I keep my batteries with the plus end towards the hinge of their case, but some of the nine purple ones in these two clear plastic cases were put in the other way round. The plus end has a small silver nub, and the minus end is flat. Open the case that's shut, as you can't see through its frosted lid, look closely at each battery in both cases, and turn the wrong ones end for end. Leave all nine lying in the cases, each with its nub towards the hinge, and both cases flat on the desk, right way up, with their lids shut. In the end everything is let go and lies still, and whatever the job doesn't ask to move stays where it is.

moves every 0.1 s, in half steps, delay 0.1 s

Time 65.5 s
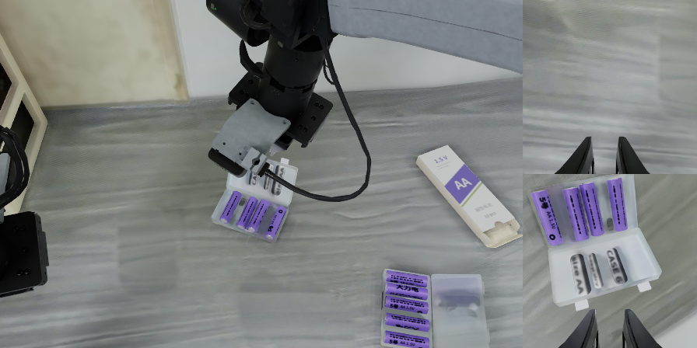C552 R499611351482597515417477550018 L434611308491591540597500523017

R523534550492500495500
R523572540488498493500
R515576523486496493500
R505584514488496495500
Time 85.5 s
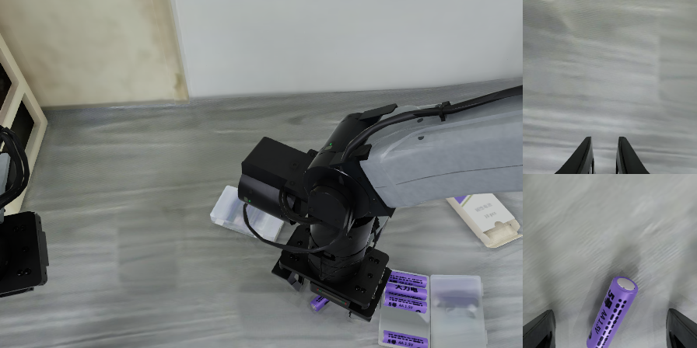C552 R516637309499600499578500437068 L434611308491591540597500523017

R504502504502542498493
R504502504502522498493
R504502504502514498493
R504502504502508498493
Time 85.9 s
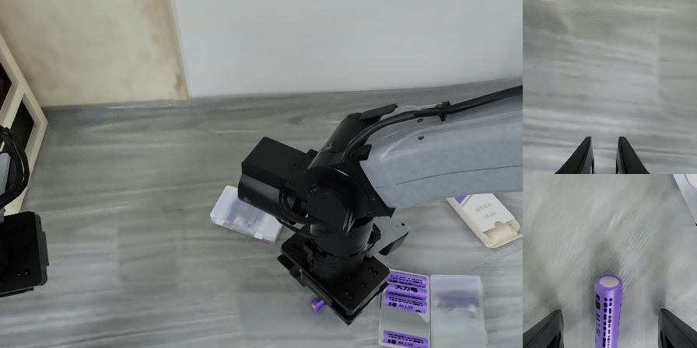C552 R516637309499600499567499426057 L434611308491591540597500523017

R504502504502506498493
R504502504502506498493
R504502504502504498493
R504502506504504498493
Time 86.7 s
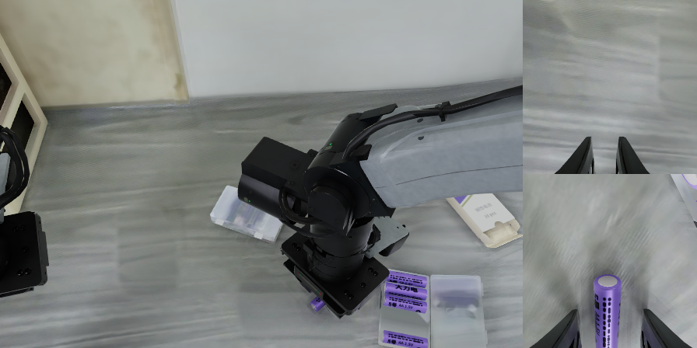C552 R516637309499600499566499425036 L434611308491591540597500523017

R504502506504504498493
R504502504502502498494
R504502504
R504502502
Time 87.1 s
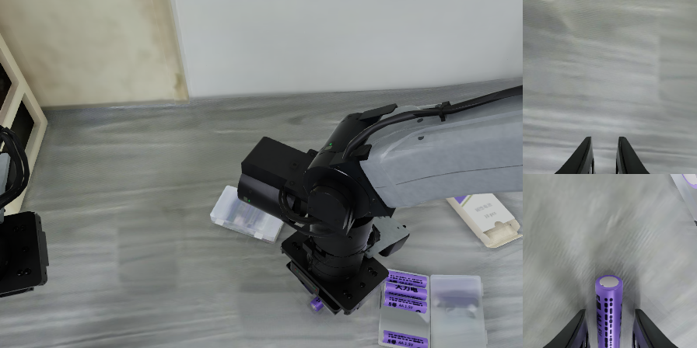C552 R516637309499600499565500424029 L434611308491591540597500523017

R504502502
R504502502
R504502502502500498495
R504502502502500498495
R504502502502500498493
R504502502502500498493
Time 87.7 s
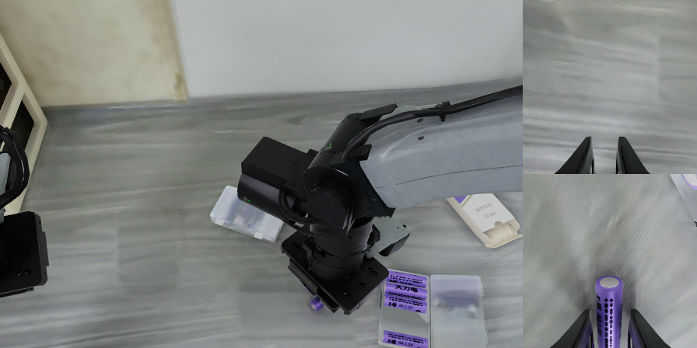C552 R516637310499600499565500424022 L434611308491591540597500523017

R504502502502500498493
R504502500500500498493
R504500500500500500493
R502500500500500500495
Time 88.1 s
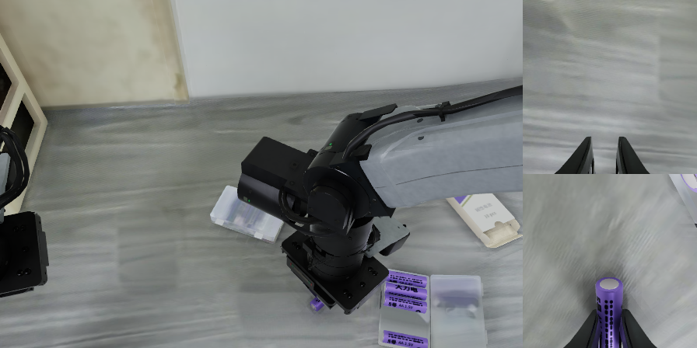C552 R516637310500600500565500424014 L434611308491591540597500523017

R504502500500500500495
R504502500500500500495
R498478504506500506506
R491458507509500515500
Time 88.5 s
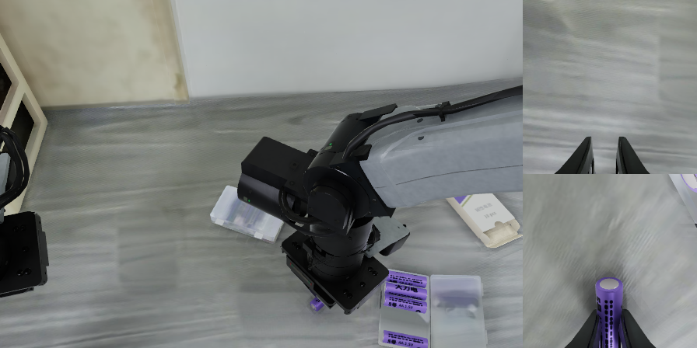C552 R516637310500600500565500424013 L434611308491591540597500523017

R487436509513500521500
R483418511516500527500
R487426509515500523500
R491440507513500519500
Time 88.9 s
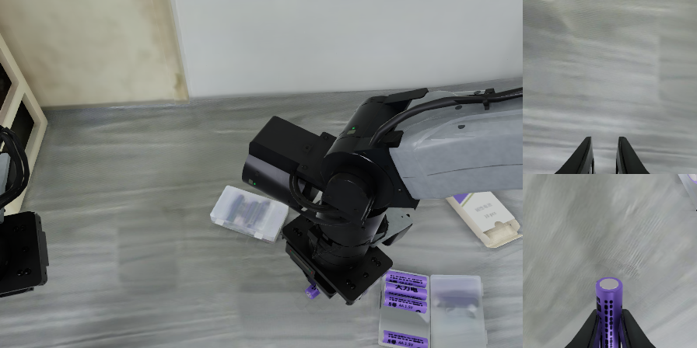C552 R513628311489599506565512425013 L434611308491591540597500523017

R498464504513462509500
R500476502516426501500
R500484502520394495500
R502486502523376491500
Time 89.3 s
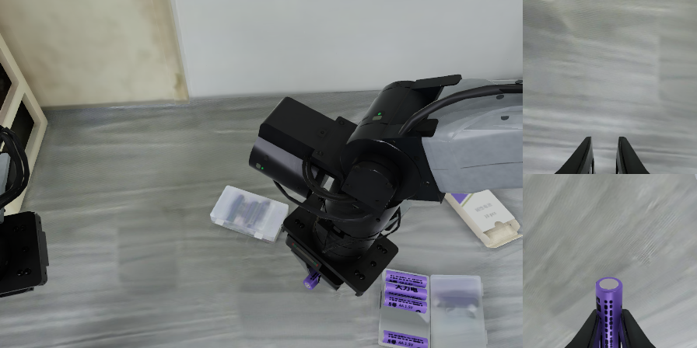C552 R513625312486599508580516443013 L434611308491591540597500523017

R502486502525368492500
R502486502525364492500
R500486502525362492500
R502486502525360490500
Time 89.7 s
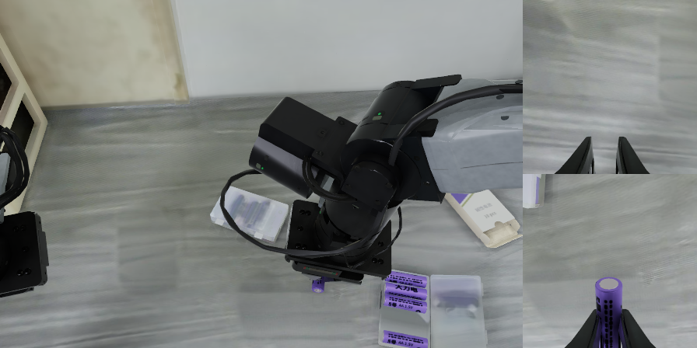C552 R513625312486599508599514502013 L434611308491591540597500523017

R502486502525360490500
R500486502525360492500
R516488495522384493500
R535488490520408497500
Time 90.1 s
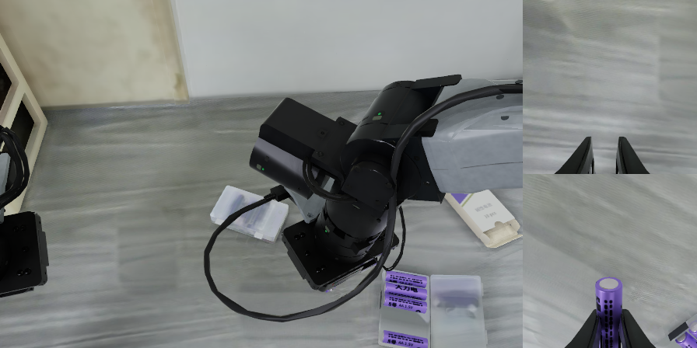C552 R514625311487599508579506561013 L434611308491591540597500523017

R551490483518428499500
R553486485516440501500
R551488487516444503500
R553492489516448503500
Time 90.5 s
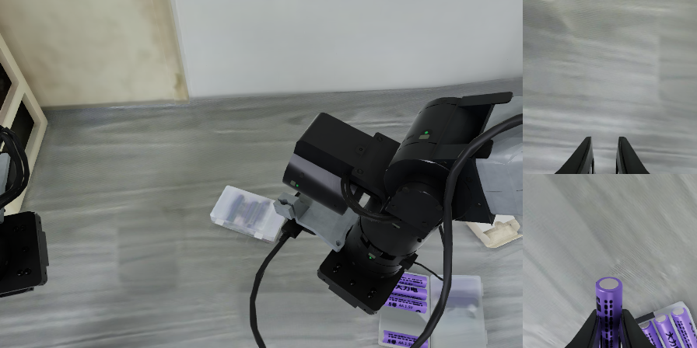C552 R523625307487599509555500583013 L434611308491591540597500523017

R553494489516450503500
R551494489516450505500
R530492496512462507500
R526494496512464507500
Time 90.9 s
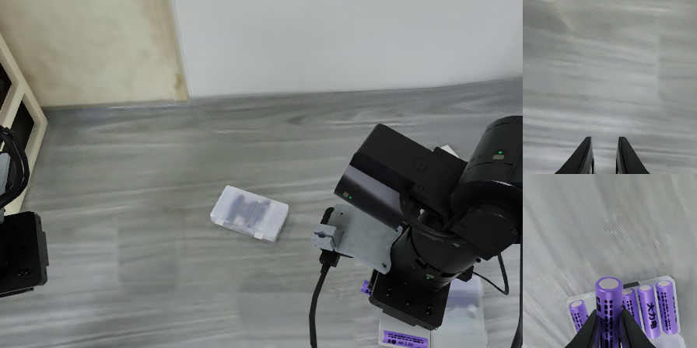C552 R532626304486598511536494593013 L434611308491591540597500523017

R522494495510466507500
R529498492510468507500
R518494495508476507500
R508502497502484502500
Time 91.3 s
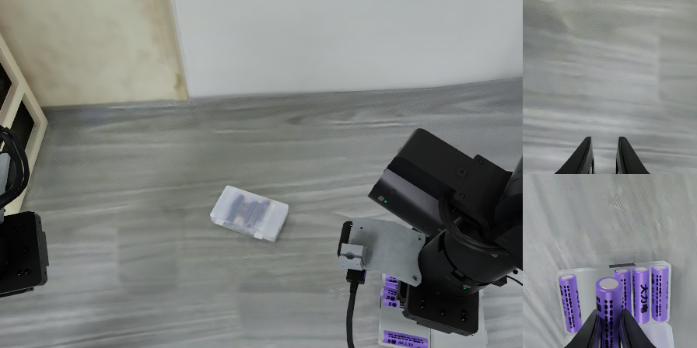C552 R537626304484598514524490597014 L434611308491591540597500523017

R502508496498490500500
R502516496494494498500
R502518496492496495500
R504520496492496495500
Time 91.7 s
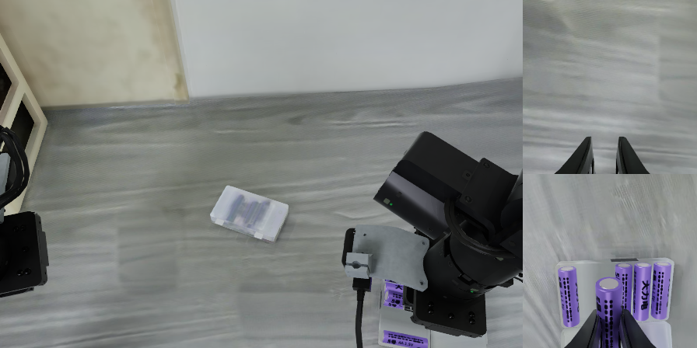C552 R538627303486598512520491597014 L434611308491591540597500523017

R502518496492498495500
R500512496
R500508498
R498502498
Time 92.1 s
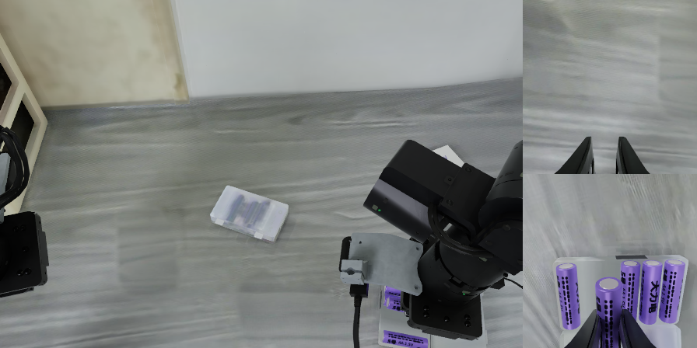C552 R538630303490599509520493598014 L434611308491591540597500523017

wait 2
R492504499498500506500
R488506499496502506500
R490508499496502506500
R492510497494502504500
R496512496494502502500
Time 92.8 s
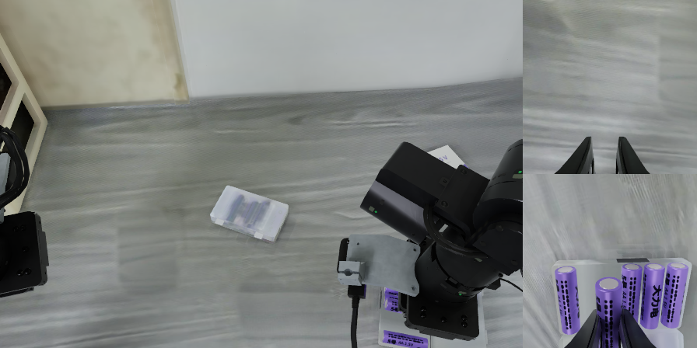C552 R538631303490599509520494598014 L434611308491591540597500523017

R500518494492502497500
R503524492488502495500
R505528490488502493500
R505526490488502493500
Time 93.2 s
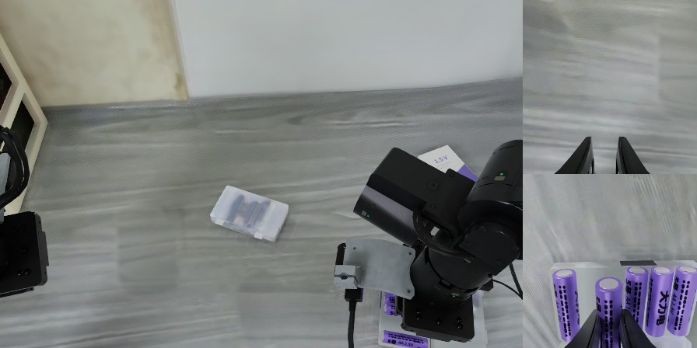C552 R538634303495600505520496598014 L434611308491591540597500523017

R505520490490502495500
R501512492492502497500
R498506494
R498502494
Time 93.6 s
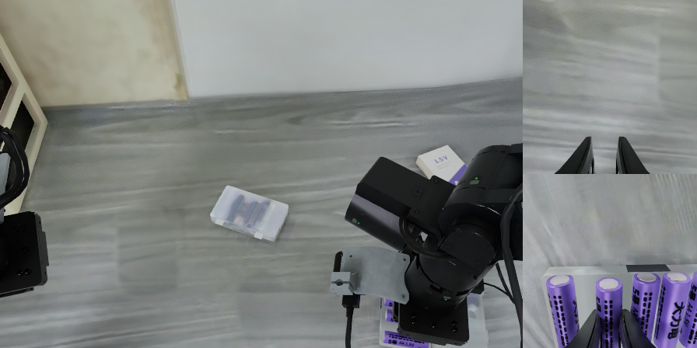C552 R539637302499600502520498598014 L434611308491591540597500523017

R498500496
R502500496
R506500494498502500500
R506500494
R506500494
R504500494496502500514
R504500494
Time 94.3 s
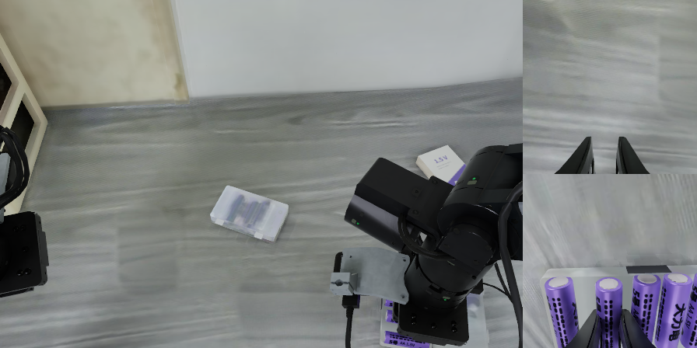C552 R539637302499600502520498598018 L434611308491591540597500523017

R504500494
R504500496498502500493
R504500496498502500495
R504500496498502500494
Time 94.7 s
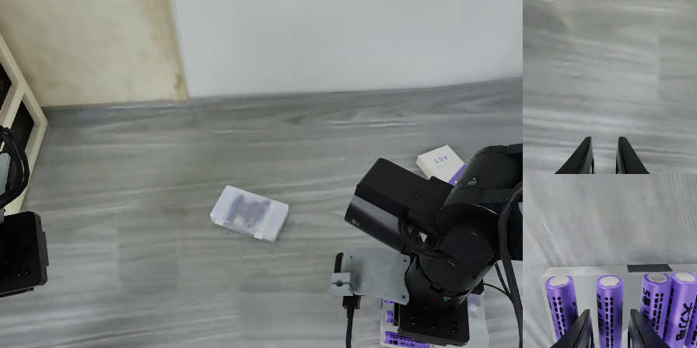C552 R540637302499600502520498598021 L434611308491591540597500523017

R504500496
R504500496
R502498496
hold
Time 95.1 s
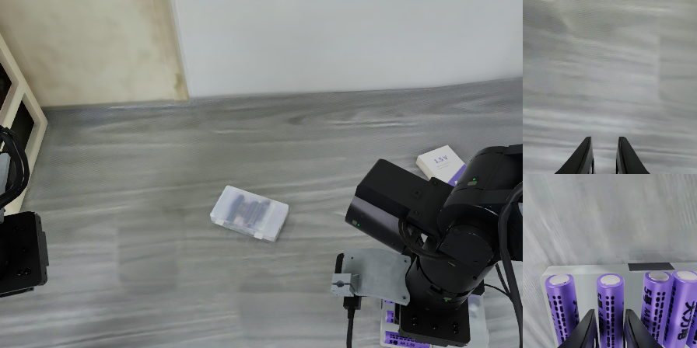C552 R540637302499600502520499598019 L434611308491591540597500523017

hold
R492480503505500510500
R485462509513500519500
R479444515518500527500
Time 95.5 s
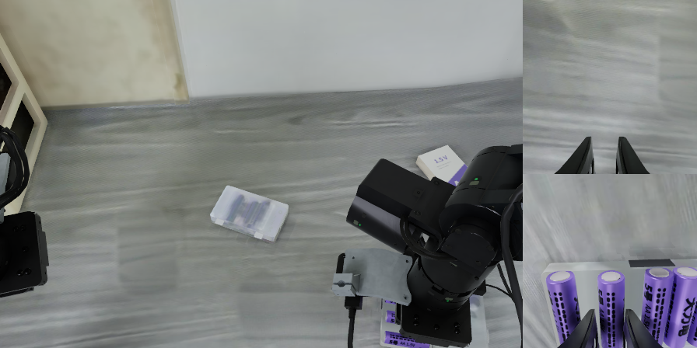C552 R540635302496600504521497598019 L434611308491591540597500523017

R477436515520500531500
R481444511518500527500
R485452509515500523500
R489470507507500512500
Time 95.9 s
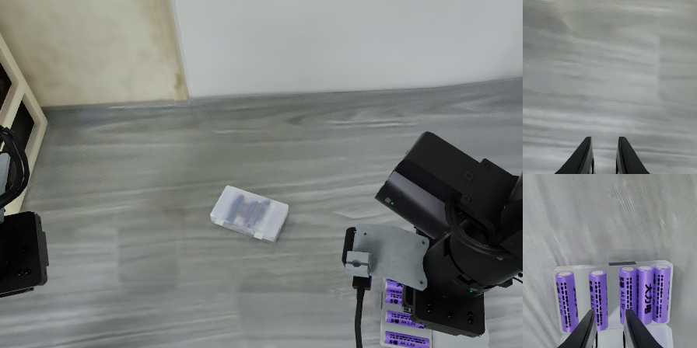C552 R537625304481597515522489597019 L434611308491591540597500523017

R493482510504500506500
R493490508
R491490507
R488488507502498506500
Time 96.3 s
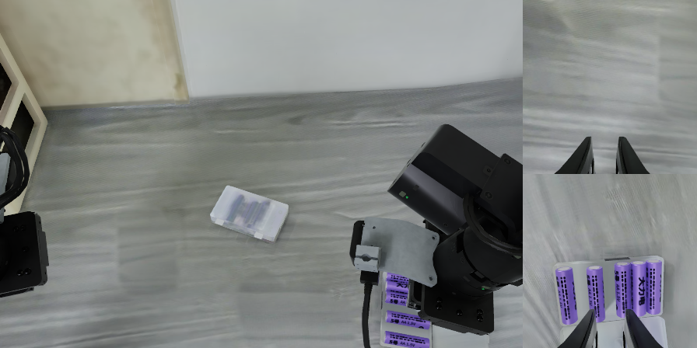C552 R538624304481597515523489597019 L434611308491591540597500523017

R488488507502498506500
R486488507502496506500
R486488507504496506500
R486488507504496506500
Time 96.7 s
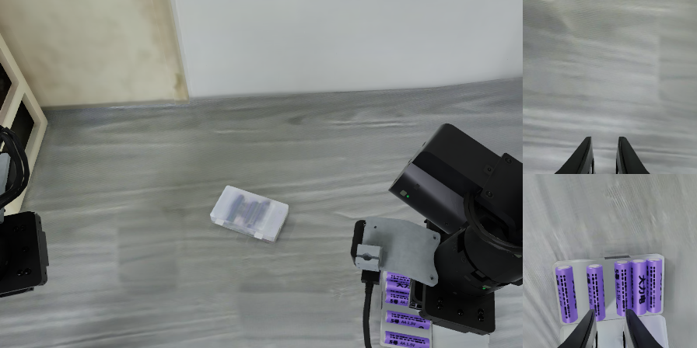C552 R538625304482597515524490597019 L434611308491591540597500523017

R485488509504496506500
R485488509504496506500
R485488509504496506500
R486488507504496506500
R486488507504496506500
R486488507504496506500
R511486509499496510500
R540486509495494514500
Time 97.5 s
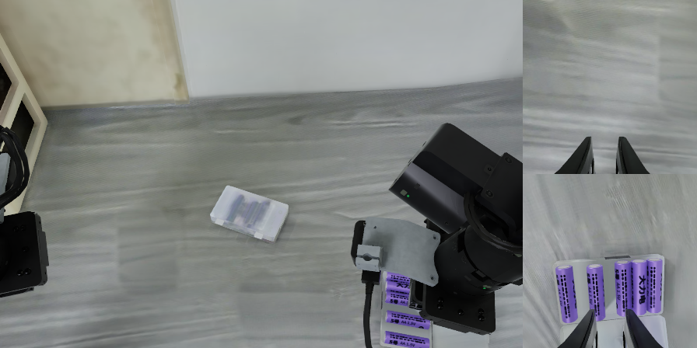C552 R539624304481597514523490597019 L434611308491591540597500523017

R564486504493492516500
R573494491489486513500
R573498483485480511500
R571500481483478513500
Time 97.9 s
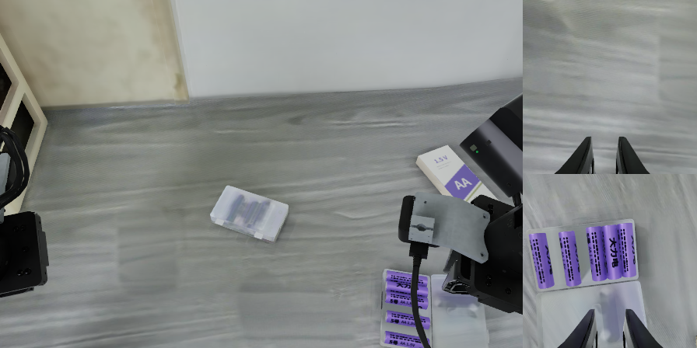C552 R552622308474596513529495596019 L434611308491591540597500523017

R566506474489476515500
R558512468495476516500
R538528464499474514500
R520540471499476510500
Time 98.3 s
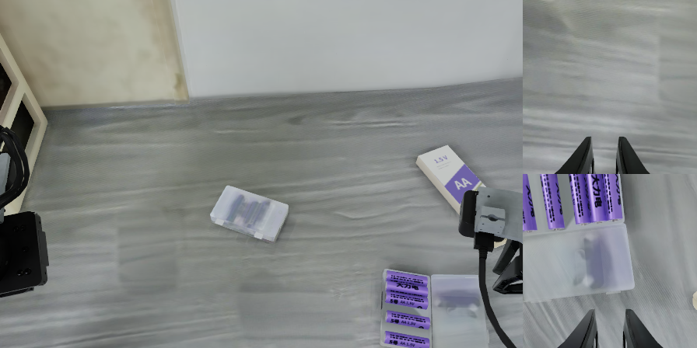C552 R564623306469595510529500596019 L434611308491591540597500523017

R501552480499478508500
R491558491502482506500
R488548503504488506500
R485538511506492506500
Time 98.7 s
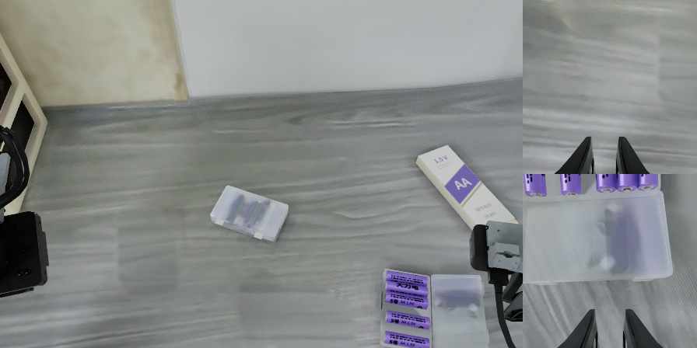C552 R565633302468595504522503598019 L434611308491591540597500523017

R481518515508494507500
R477508515506496504500
R473502510504496504500
R474502506
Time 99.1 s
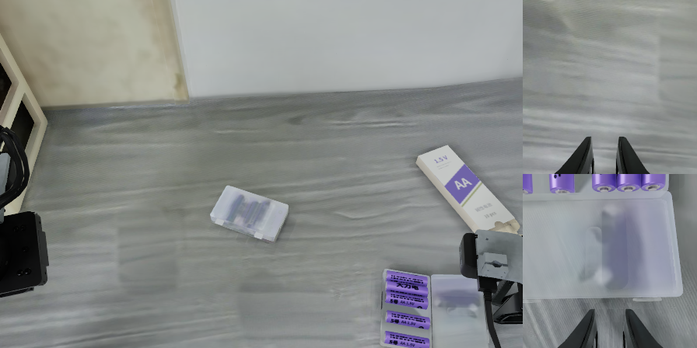C552 R563635304467594506519501598019 L434611308491591540597500523017

R478494505
R478488505
R478476507498502500500
R473466510498502494500
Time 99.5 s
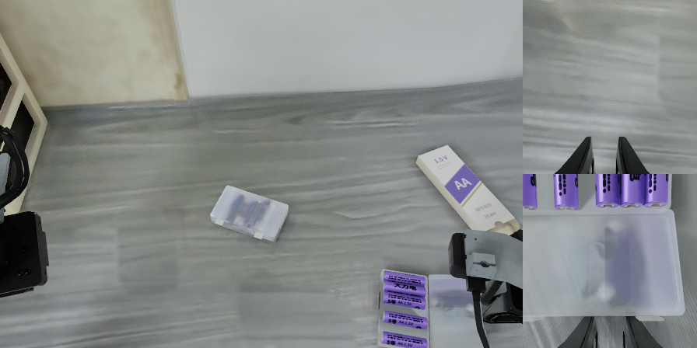C552 R561634304466594505518501598019 L434611308491591540597500523017

R471456512497504484500
R471456510494504474500
R469460510492508463500
R467462510491510457500
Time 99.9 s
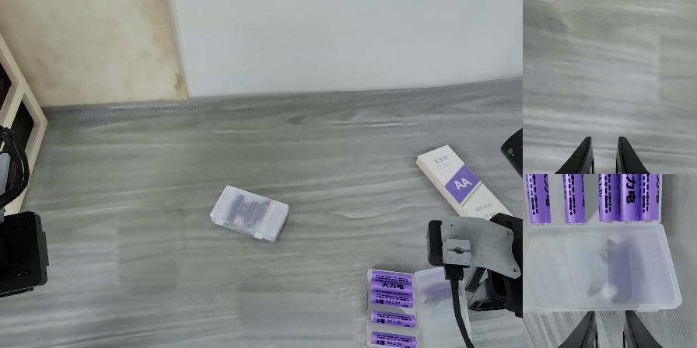C552 R554627305476597503514501599019 L434611308491591540597500523017

R463478510493512455500
R461490509493514455500
R459506507496514468500
R453512507501514480500
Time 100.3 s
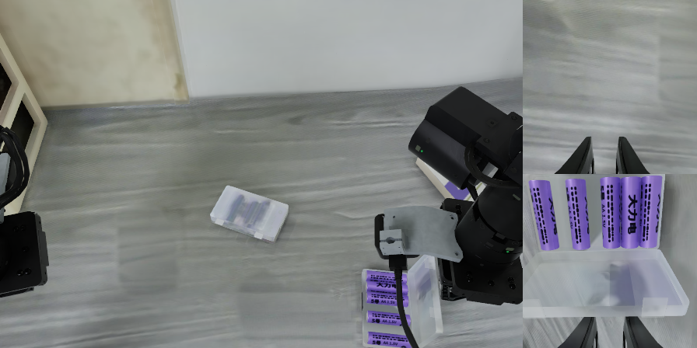C552 R546625306496600498514503599019 L434611308491591540597500523017

R453516507505512490500
R451518509504510496500
R453518513506508500500
R459518513506506502500
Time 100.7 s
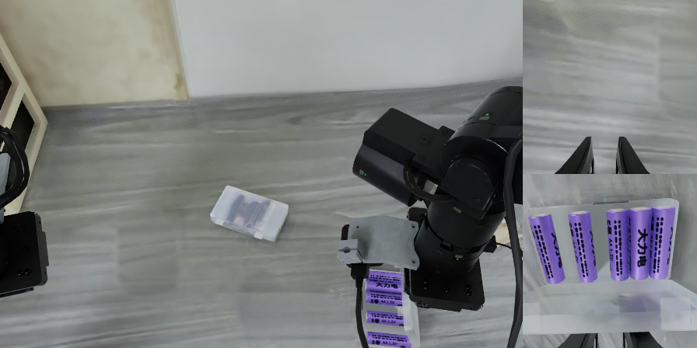C552 R540629306502600497518503598019 L434611308491591540597500523017

R463518514506504502500
R469516514506502502500
R473512512
R479510511
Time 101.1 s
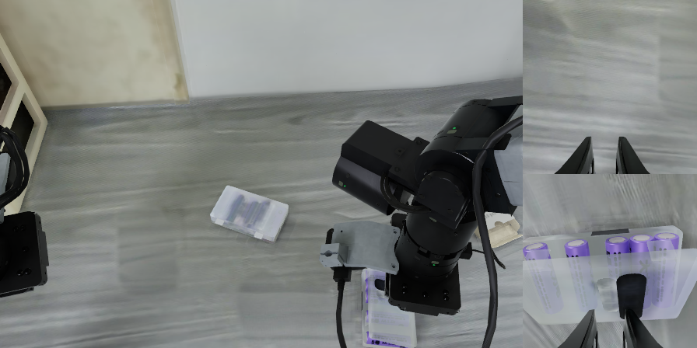C552 R537632306502600497520502598019 L434611308491591540597500523017

R481514509
R486514507
R490518505
R494518502
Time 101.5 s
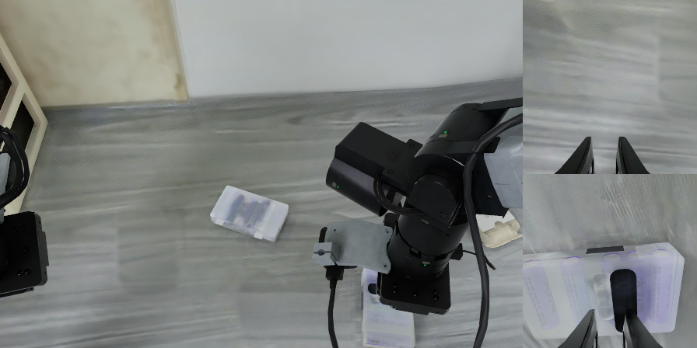C552 R535633307500600499520501598019 L434611308491591540597500523017

R496516500
R498516498
R498516498
R498516498
R498516498
R500516498
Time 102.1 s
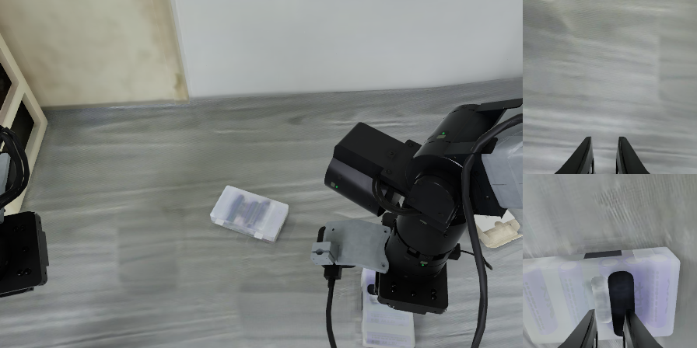C552 R535633308500600499520501598019 L434611308491591540597500523017

R500514498
R500514498
R500514498
R500514498
R500514498
R500514498
R500514498
R506514496
R510514497
R518514495
R524514496
